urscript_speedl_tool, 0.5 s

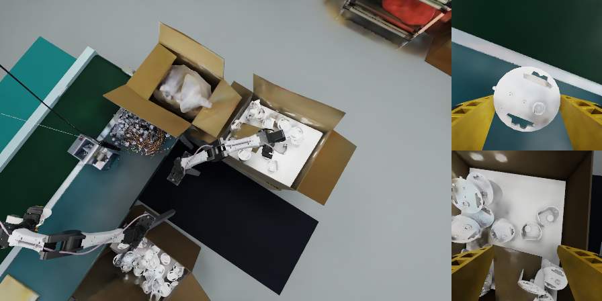R 290 1202 208, 43 90 -10, -39 8 -92, 93. L -1033 1119 -198, -39 90 17, 22 -9 97, 88. Camera 1267, 0 99 16, 100 0 0

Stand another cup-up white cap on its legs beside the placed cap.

speedl(in_tool([-0.075, 0.011, 0.157, -0.08, -0.11, -0.04]), a=5) # right
rq_move(0) # right
speedl(in_tool([-0.023, -0.008, 0.084, 0.03, 0.02, 0.00]), a=5) # left
rq_move(34) # left
